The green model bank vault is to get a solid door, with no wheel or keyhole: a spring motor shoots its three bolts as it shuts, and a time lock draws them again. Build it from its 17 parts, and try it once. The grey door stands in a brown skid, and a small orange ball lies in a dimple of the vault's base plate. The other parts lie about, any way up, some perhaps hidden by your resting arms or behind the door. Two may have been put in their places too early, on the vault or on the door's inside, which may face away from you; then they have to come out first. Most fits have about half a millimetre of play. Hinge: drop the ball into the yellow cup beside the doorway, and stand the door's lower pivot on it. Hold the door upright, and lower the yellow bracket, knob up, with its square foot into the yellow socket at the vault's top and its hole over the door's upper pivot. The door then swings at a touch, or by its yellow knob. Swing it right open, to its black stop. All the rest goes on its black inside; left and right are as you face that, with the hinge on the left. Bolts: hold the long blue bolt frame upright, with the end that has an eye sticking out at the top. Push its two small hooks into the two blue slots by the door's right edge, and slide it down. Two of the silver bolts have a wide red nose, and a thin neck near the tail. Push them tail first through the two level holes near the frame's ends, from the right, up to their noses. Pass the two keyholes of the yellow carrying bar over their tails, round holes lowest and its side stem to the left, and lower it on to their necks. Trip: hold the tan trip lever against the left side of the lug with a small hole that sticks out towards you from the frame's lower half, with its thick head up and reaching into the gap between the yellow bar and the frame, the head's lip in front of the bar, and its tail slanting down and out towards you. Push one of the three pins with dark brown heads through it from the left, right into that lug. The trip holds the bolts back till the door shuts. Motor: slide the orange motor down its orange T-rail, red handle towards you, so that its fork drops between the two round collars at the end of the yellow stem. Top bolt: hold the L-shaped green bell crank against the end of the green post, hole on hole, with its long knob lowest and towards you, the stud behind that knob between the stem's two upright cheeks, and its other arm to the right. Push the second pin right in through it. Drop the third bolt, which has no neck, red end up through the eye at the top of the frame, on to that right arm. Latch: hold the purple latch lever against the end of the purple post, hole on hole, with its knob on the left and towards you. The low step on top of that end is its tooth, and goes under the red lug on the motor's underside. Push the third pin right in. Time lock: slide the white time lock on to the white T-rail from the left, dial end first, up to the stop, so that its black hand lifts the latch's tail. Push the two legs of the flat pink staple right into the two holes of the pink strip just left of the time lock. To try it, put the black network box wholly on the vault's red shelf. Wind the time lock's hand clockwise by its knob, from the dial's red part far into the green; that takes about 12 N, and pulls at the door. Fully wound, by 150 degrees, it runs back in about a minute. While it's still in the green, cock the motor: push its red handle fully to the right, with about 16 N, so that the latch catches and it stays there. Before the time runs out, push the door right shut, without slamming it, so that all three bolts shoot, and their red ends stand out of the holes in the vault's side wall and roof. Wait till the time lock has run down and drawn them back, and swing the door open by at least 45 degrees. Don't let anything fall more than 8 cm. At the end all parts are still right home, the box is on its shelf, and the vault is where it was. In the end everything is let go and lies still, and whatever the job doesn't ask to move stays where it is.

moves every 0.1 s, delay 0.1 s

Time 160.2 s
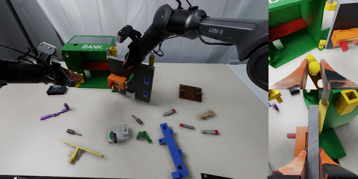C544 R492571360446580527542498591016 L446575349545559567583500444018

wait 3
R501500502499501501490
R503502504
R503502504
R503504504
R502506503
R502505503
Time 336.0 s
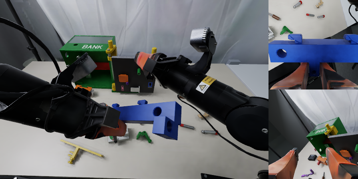C544 R507540322435501576563558552050 L494556283567574512572441463016

R500507501 L501490498501501497490
R500507501 L501490498501501497490
R500507500 L501490498502501497490
R500506500 L501490498502501497490
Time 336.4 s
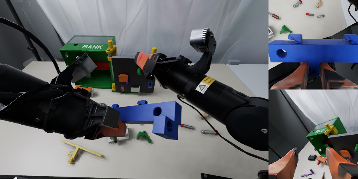C544 R507540322435502576563558552050 L494556282567574512572441463016

R500506500 L501490499502501497490
R500505501 L501490499502501497490
R500505501 L501490499502501497490
R500505500 L501490499502501497490
R500505500 L501490499502501497490
R500505500 L501490499502501497490
R500505501 L501490499502501497490
R500505501 L501490499502501497490
R500504500 L501492499502501498490
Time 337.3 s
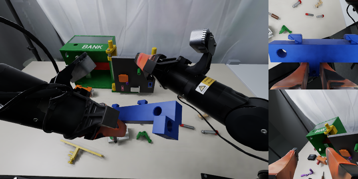C544 R507540322436502576563558552050 L494555282567573512571440463016

R499504500 L501495500
R499505500 L500498500
R500504500
R500504501 L493478498505499495490
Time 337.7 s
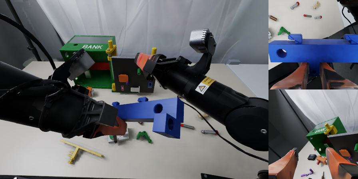C544 R507540322436502576563558552050 L495554282569572512570440462016

R500504501 L487456496509499489490
R500505500 L481448506514497490490
R500504500 L479452518518495494490
R500504500 L488472525509491496490
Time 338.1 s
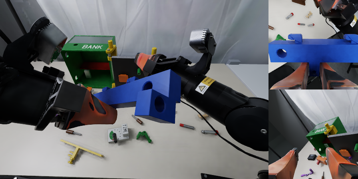C544 R507540322436502576563558552050 L491541282575563520564437457016

R500505501 L498489528499487495490
R500505500 L505499528491485492490
R500504500 L510501528486483489490
R500504500 L511503530485482488490
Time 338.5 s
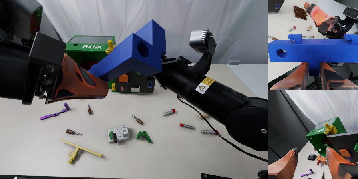C544 R507540322436502576563558552050 L489535289576557531565433463016

R500504501 L510506530484482489490
R500504501 L508507531485482489490
R500505500 L507506531485482489490
R499505500 L505506532486482488490
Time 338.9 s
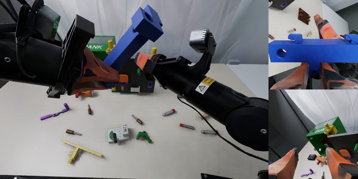C544 R507540322436502576563558552050 L492537298576555535562422488016

R499504500 L504507532485481488490
R500504500 L503513535486481490490
R500504500 L503517537487481491490
R500504501 L502524536496487499490
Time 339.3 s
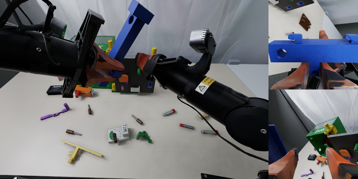C544 R507540322436502576563558552050 L493540309574552542551415515016

R500504501 L502526532503493506490
R500505500 L501525526507497510490
R500505500 L503521522506498509490
R500504500 L505516518505498506490
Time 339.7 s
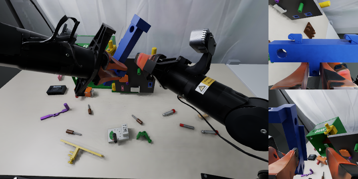C544 R507540322436502576563558552050 L494547318568556548555418517016

R500504501 L506513515503497503490
R500505500 L506509513502497501490
R500505500 L505508511502498501490
R500504500 L505508510
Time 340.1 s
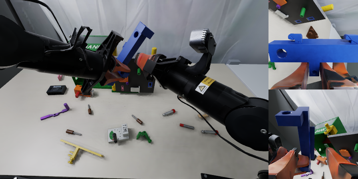C544 R507540322436502576563558552050 L495550321566556550557419517016

R500504500 L505507509502498501490
R500504500 L505507509
R500504500 L505506508
R500504500 L502504507
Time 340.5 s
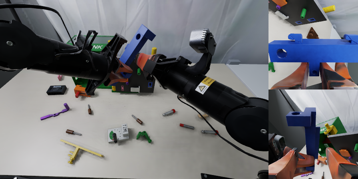C544 R507540322436502576563558552050 L497552323565557551557419517016

R500505500 L502503505
R500504501 L501502503
R500504501 L501501503
R500504500 L501501503
R499504500 L501501503
R500504500 L501501503
R500504500 L501501503
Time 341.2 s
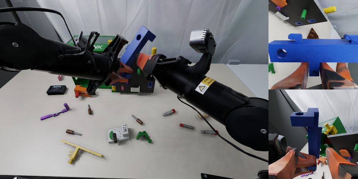C544 R507540322436502576563558552050 L497552324564557551557420517016

R500504500 L501501502
R500504500 L501501501
R500505501
R500504501 L500502501
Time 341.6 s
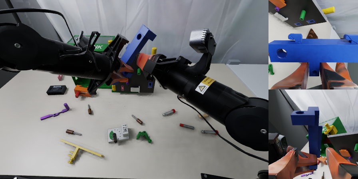C544 R507540322436502576563558552050 L498552324565556552556419517016

R500504500
R499504500
R500504500
R500504500
R496504507500500499484
R491504513500501499484
R487502516501501499491
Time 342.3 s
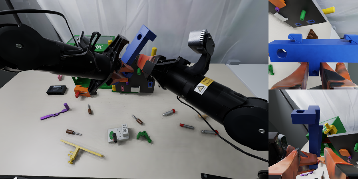C544 R506542323435503576564558551035 L498552325564556552557419517016

R488498517
R490496516
R494497511
R495497509
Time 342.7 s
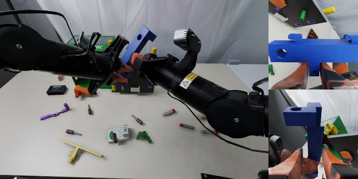C544 R502542328436503577564557551034 L498553324564556552557419517016

R495498509
R495498510
R495498509
R495498509
